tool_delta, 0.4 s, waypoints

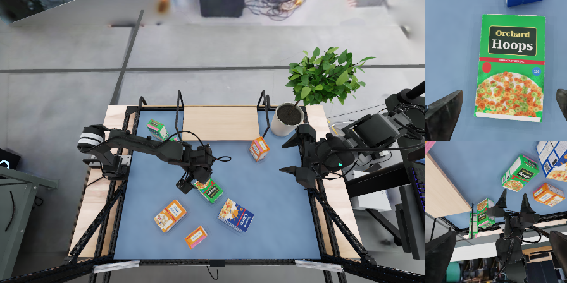R 227 579 207, -61 78 12, -26 -5 -96, 79. L -45 834 196, 36 90 -24, -64 5 -76, 79. Camera 920, 0 91 41, 100 0 0

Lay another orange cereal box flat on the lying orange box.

R500500500500500500501 L503499495504501497501
